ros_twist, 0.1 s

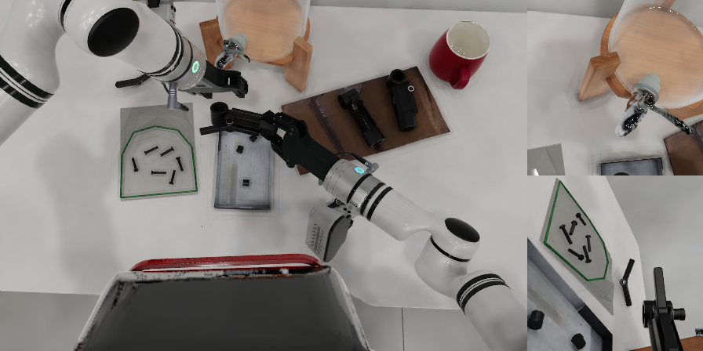R 404 -30 92, 67 69 -27, 41 -4 91, 30. L 429 42 173, 24 -26 -94, -11 -96 24, 45. Camera 105 -15 796, 29 0 -96, -1 -100 0

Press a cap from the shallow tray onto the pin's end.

right_twist: {linear: {x: -0.001, y: 0.012, z: -0.010}, angular: {x: 0.38, y: 0.44, z: -0.18}}
right_gripper: {position: 0.000}
left_twist: {linear: {x: -0.010, y: -0.001, z: 0.001}, angular: {x: -0.33, y: 0.28, z: 0.61}}
left_gripper: {position: 0.046}
